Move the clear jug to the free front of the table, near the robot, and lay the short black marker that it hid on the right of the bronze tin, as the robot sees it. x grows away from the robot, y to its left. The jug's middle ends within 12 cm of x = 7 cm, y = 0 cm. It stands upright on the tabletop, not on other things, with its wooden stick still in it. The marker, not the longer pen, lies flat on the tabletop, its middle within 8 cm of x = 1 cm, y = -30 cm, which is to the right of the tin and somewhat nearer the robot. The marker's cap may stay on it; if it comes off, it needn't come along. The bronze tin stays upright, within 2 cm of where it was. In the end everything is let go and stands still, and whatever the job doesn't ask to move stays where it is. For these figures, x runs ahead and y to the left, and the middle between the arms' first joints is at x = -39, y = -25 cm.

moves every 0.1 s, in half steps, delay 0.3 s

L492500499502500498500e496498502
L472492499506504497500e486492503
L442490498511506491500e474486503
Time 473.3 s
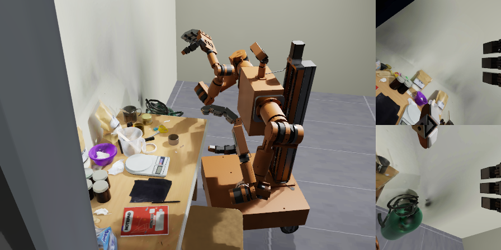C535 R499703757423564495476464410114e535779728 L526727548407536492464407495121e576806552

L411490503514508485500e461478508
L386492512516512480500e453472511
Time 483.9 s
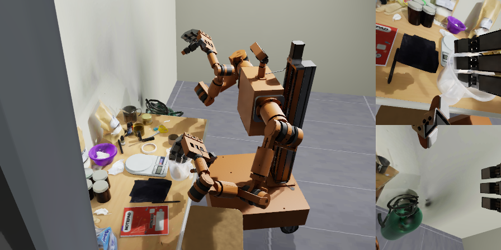C535 R499703757423564495476464410114e535779729 L502779560462590477419480555047e570790526

L500480500
L500480498
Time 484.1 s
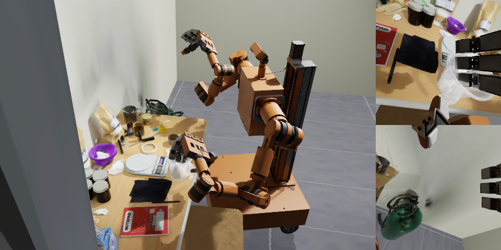C535 R499703757423564495476464410114e535779729 L502778560462590478419479555048e569790526

L500480498
L500480500
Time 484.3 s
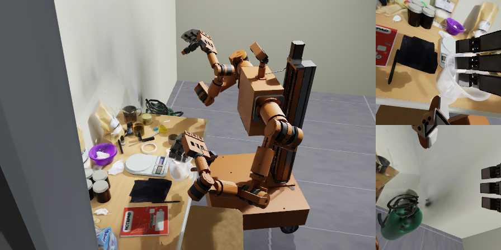C535 R499703757423564495476464410114e535779729 L502776560462590478419479555048e569789526

L500480500
L500480498
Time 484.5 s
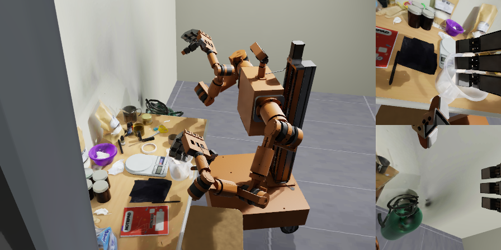C535 R499703757423564495476464410114e535779729 L502774560462590478419479555048e568788526

L500478498500500500540
L500478500500500500540
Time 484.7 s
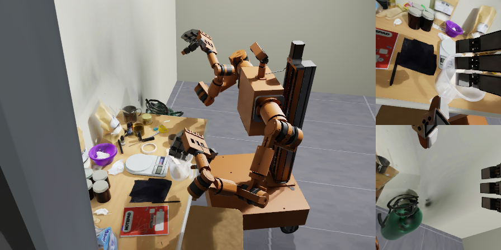C535 R499703757423564495476464410114e535779729 L502772560462590478419479555048e567787525

L500488500500500500537
L500498500500500500526
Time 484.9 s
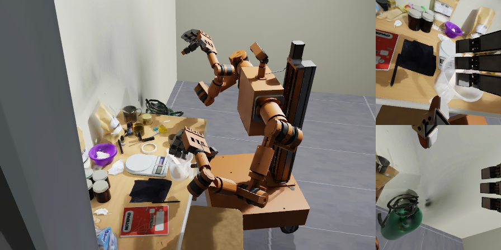C535 R499703757423564495476464410114e535779729 L502770560462590478419479555063e566786525

L500500500500500500507
hold
